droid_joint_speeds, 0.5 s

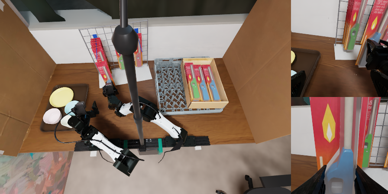R joints 64 144 90 70 50 -14, 396 223 178, 97 19 18, 19 -98 2, 36. L joints 53 20 8 -1 50 2, 223 337 200, 99 6 -13, 7 -99 12, 91. Camera -186 -19 976, 49 -1 -87, -4 -100 -1

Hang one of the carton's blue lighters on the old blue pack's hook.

[0.01, 0.10, 0.27, -0.15, 0.04, -0.01, 1.00, 0.00, 0.00, 0.00, 0.00, 0.00, 0.00, 0.00]
